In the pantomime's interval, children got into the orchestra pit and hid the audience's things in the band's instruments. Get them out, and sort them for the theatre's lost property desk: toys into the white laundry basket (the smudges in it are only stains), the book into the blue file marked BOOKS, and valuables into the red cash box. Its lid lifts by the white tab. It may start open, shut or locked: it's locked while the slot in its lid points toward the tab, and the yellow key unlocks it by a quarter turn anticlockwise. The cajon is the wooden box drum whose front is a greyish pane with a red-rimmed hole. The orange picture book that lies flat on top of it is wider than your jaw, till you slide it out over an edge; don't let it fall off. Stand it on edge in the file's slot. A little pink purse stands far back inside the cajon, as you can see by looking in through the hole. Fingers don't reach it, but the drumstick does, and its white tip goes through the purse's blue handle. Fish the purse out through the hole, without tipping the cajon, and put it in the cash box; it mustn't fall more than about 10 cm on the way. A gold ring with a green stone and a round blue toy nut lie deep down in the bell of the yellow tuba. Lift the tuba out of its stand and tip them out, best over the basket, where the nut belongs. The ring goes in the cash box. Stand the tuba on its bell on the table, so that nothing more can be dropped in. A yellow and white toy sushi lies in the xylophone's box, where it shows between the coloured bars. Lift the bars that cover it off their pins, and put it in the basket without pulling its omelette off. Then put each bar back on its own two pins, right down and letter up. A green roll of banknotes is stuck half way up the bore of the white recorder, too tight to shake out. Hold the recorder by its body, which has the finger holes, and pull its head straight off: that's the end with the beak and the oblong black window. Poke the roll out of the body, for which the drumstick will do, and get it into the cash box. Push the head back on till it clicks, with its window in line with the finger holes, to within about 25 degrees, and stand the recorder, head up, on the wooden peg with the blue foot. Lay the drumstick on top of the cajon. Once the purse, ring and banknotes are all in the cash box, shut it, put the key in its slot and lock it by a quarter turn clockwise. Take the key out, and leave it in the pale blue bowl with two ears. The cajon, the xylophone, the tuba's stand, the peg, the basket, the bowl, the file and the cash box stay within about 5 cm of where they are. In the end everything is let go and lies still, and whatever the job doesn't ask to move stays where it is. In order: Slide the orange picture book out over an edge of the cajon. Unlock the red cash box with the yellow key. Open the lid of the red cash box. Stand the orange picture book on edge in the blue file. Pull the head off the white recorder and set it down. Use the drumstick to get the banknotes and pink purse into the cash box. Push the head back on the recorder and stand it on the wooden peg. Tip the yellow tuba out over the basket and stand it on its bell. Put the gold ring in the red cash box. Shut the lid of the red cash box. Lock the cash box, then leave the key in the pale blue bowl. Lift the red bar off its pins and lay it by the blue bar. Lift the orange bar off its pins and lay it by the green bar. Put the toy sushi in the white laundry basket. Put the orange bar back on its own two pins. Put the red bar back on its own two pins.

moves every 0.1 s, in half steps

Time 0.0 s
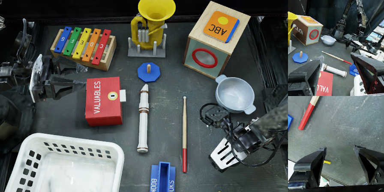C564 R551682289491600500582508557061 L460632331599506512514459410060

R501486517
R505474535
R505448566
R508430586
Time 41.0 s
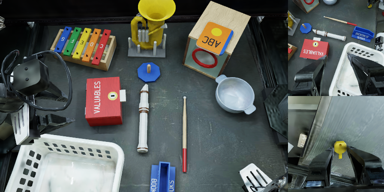C564 R570684264500600504452496587027 L456624305568570521529500404044

R485454496495536504490
R481472502495542504490
R477482503495546502490
R474484505495548504490
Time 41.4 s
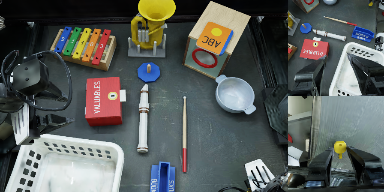C564 R569681264501600504474496596027 L456624305568570521529500404044

R475486507497550503490
R476486506497548503490
R479492503495532504490
R484496498495516504490
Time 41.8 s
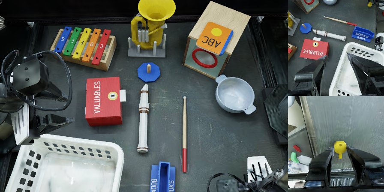C564 R567681265501600504496496600027 L456624305568570521529500404044

R488500497496506502490
R488504499
R489506500
R490508502
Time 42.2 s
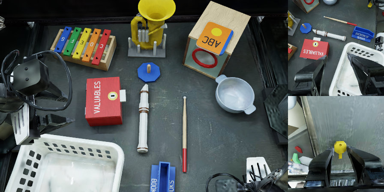C564 R566682264501600503497497600027 L456624305568570521529500404044

R492510501
R493512503
R494512505
R494512505
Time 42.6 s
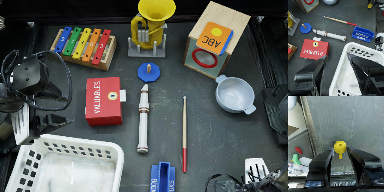C564 R566683264500600502497498600027 L456624305568570521529500404044

R494512505
R494512505
R494510505
R494506505
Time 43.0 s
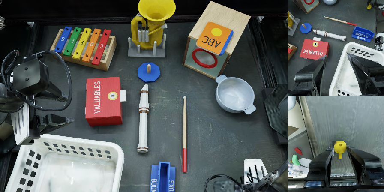C564 R566685264500600502497498600027 L456624305568570521529500404044

R494504505
R494502507
R494502507
R495502504
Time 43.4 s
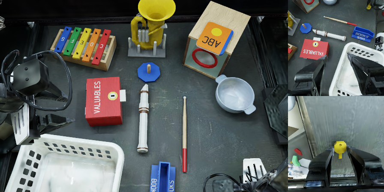C564 R565685265500600502498498600027 L456624305568570521529500404044

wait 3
R500502500
R500504500
R501508502
R500510500
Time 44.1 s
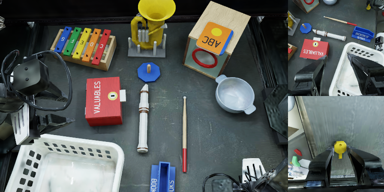C564 R565686265500600502498498600027 L456624305568570521529500404044

R498508501
R500508500
R500508500
R500508500
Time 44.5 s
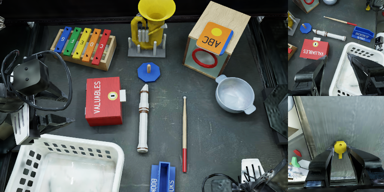C564 R565688265500600502498498600027 L456624305568570521529500404044

R500508500
R499508498
R500508500
R500508500
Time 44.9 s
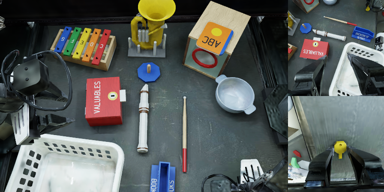C564 R565689265500600502498498600027 L456624305568570521529500404044

R500510500
R501510502
R500500500
hold
R500500500
R501498502
R503496501
R501494502
R500494500
R500494500500500500516
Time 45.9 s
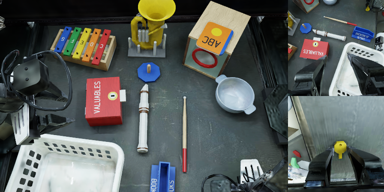C564 R565689265501600502498498600027 L456624305568570521529500404044

R500494500500500500516
R500494500500500500513
R497494497
R497494499
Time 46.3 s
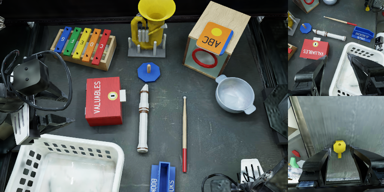C564 R566689265501600503498497600041 L456624305568570521529500404044

R497494497
R497494497
R498496496
R498496496
R498498496
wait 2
R494478492497500503500
R488458483494500505500
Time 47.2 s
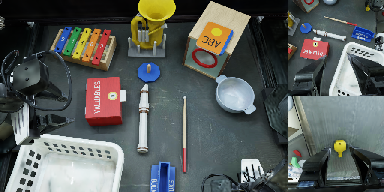C564 R565687264500600502498498600041 L456624305568570521529500404044

R491442489495500504500
R498438496
R516426497497500499500
R533416492494500496500
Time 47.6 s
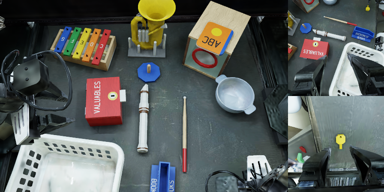C564 R565675264499600500499500600041 L456624305568570521529500404044

R541402484488498497500
R545396478486496498500
R547394477485496500500
R547394477484496498500
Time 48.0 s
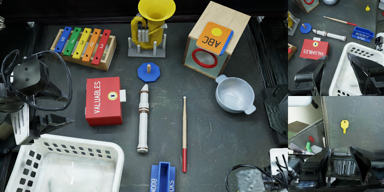C564 R572657261500600491498509600041 L456624305568570521529500404044

R547394479482496499500
R546394481482498499500
R545394484482498499500
R545394484482496499500
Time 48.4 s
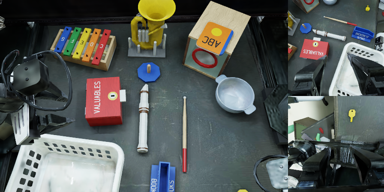C564 R579637259500598479498521598041 L456624305568570521529500404044

R530408489489496500500
R518420492
R508456492
R504482494
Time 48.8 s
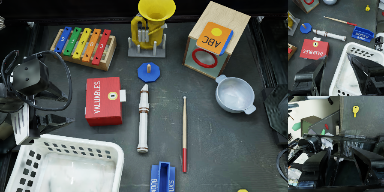C564 R582625258499597475497524597041 L456624305568570521529500404044

R502500495
R504502494
R502504495
R502504495
R500502496
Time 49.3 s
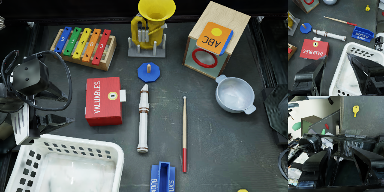C564 R582624258499597475497525597041 L456624305568570521529500404044

R500504496
R500504496
hold
hold
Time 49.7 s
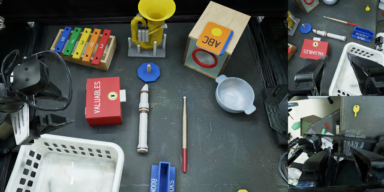C564 R582625257500597476497524597041 L456624305568570521529500404044

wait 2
L504498498
L518494492501500497500
L539490480500502496500
L563480470500502491500
L586478462501500488500
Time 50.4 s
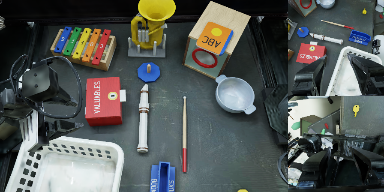C564 R582625257500597476497524597041 L463623300570568520528500404044

L606478453502502486500
L623482447502502484500
L638486441502504484500
L650498438503506483500
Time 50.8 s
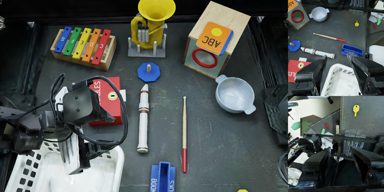C564 R582625257500597476497524597041 L485622290575562520526500403044

L660510437503508481500
L665526437503508481500
L666540441501510482500
L664556445502512484500
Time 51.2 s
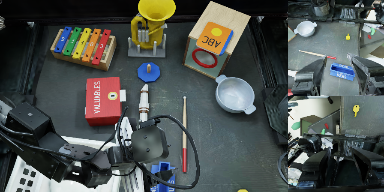C564 R582625257500597476497524597041 L514630278582555517520500402044

L661566452500512485500
L650578459501512487500
L638588467501512487500
L624590473500514489500
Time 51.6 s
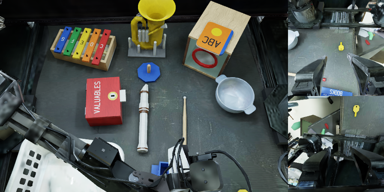C564 R582625257500597476497524597041 L540649270586551511512501401044

L607592481500514489500
L593588487498512490500
L577578492499512492500
L564566496498510495500
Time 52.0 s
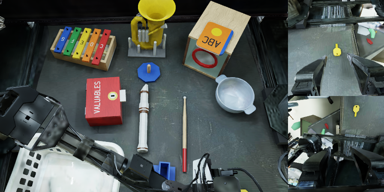C564 R582625257500597476497524597041 L555671267587549504504502400044

L550544500497508493500
L538524501497506493500
L525500502497504493500
L518476501497500493500
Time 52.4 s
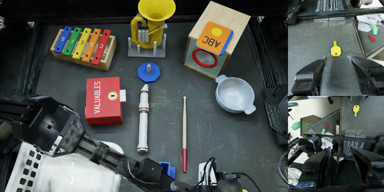C564 R582625257500597476497524597041 L559682267587549501500502400044

L514462502497500493500
L510458502497498493500
L508460503498498495500
L508458503498498495500
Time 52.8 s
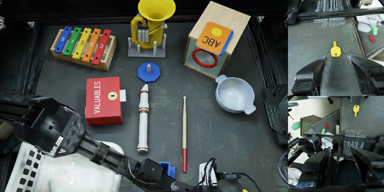C564 R582625257500597476497524597041 L560682267587549501500501400044

L510458502498500495500
L509462500498500495500
L508464503
L505468502
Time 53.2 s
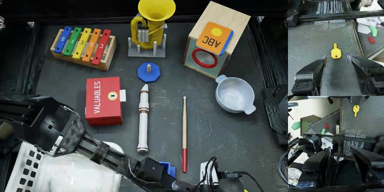C564 R582625257500597476497524597041 L560680267588548501501501400044

L505474502
L503488501
L500496500
hold
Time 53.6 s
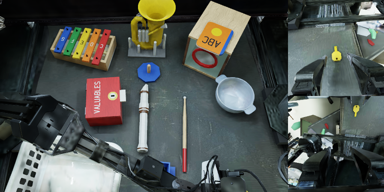C564 R582625257500597476497524597041 L561678267588547501501500400044

hold
hold
hold
L504512500
L512526501500496500500
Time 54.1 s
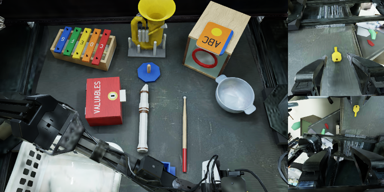C564 R582625257500597476497524597041 L562676267589546501501500400044

L518540501
L514560502502494504500
L512562503502496505500
L509556500502496505500
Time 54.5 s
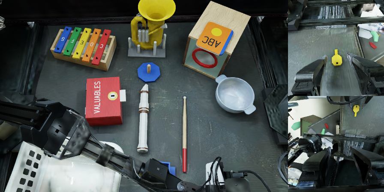C564 R582625257500597476497524597041 L565680267589545503503500400044

L503544501
L501542502
L501544502
L503548501
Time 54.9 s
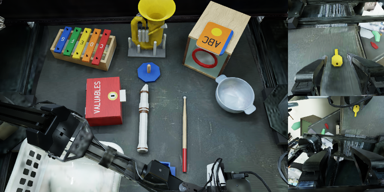C564 R582625257500597476497524597041 L566682267589545504504500400044

L503546503
L503546501
L501540502
L497534499
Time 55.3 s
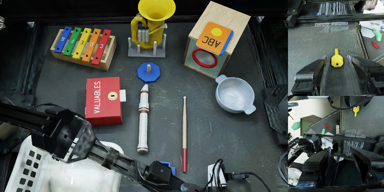C564 R582625257500597476497524597041 L567685267589545504504500400044

L496532500
L496530502
L496532500
L495532502
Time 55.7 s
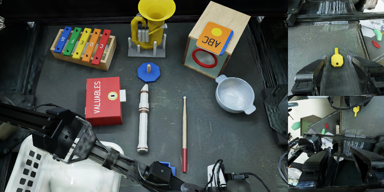C564 R582625257500597476497524597041 L567686268589546504504500400044

L496524500
L497514499
L497510499
hold
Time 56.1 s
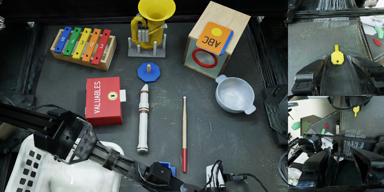C564 R582625257500597476497524597041 L567688268588547504504501400044

hold
L499500498500500500460
L500500500500500500460
L500500500500500500470
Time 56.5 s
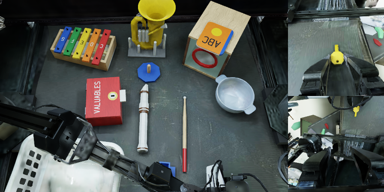C564 R582625257500597476497524597041 L567688268588547504504501400027

L500500500500500500474
L500500500500500500474
L500500500500500500474
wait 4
L499476498
L500454500
L488438508507504506490
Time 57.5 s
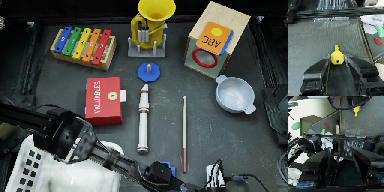C564 R582625257500597476497524597041 L566687268587548505504503400027

L476420511513508510490
L460430524521510517490
L449450534525510522490
L441462544527512525490
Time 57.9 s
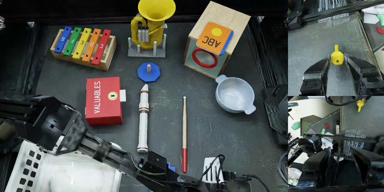C564 R582625257500597476497524597041 L559680272582558506495518402027

L436468548527514527490
L433466552525514526490
L429468551525514526490
L452476535514508518490
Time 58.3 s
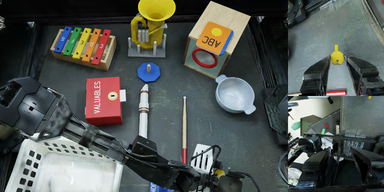C564 R582625257500597476497524597041 L548676279572569510481533408027

L452476535514510518490
L444478540519512522490
L453476532514510516490
L451476537514510516490
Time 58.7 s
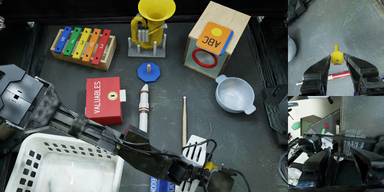C564 R582625257500597476497524597041 L540674285564576513469541414027

L440480542516514521490
L451482537514510518490
L448480541513510518490
L438482543516514521490
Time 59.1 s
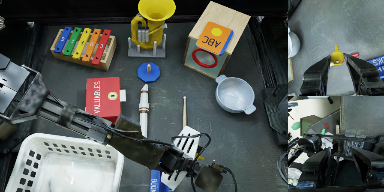C564 R582625257500597476497524597041 L531672291556582516456545422027

L446482537513512518490
L445482540513512518490
L439484545514514522490
L446486537513512518490
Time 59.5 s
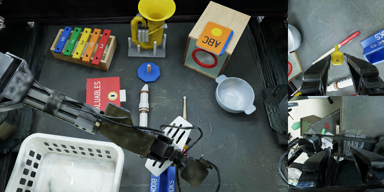C564 R582625257500597476497524597041 L523670297548586519445546431027

L444484542513512520490
L436486544515516524490
L445488538512512521490
L443488543512512521490
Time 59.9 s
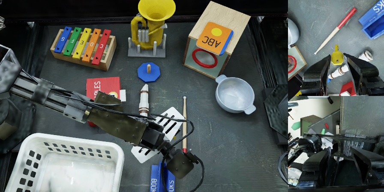C564 R582625257500597476497524597041 L513667304538589523431544442027

L437488546512516523490
L444488540511514519490
L442488541512512521490
L434488545513516525490
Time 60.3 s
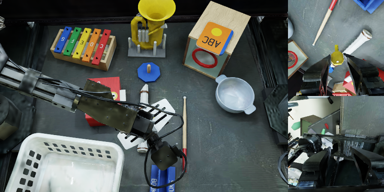C564 R582625257500597476497524597041 L504664311529592528420539454027

L444492540510514522490
L442490541511514524490
L434490549514516527490
L441494539511512524490
